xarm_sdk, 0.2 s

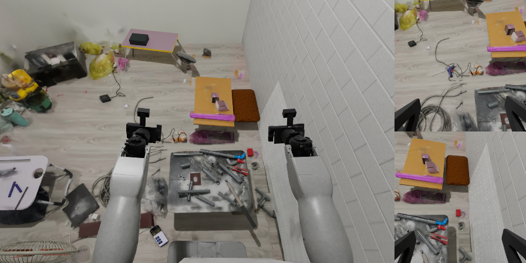R 600 -301 716, 77 -10 -63, -1 -99 14, 89. L 601 280 723, 79 7 -61, -2 -99 -14, 89. Base. Camera 160 58 1436, 50 1 -86, 0 -100 0
right.set_servo_cartesian([599.5, -300.7, 715.7, 167.8, -49.6, 8.7])
right.set_gripper_position(840)
left.set_servo_cartesian([600.7, 279.9, 723.5, -166.8, -51.4, -11.6])
left.set_gripper_position(844)
base.move(0.0, 0.0, 0.0)

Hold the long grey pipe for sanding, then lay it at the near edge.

left.set_servo_cartesian([600.7, 280.0, 723.4, -166.8, -51.4, -11.5])
base.move(10.7, 0.2, 0.0)
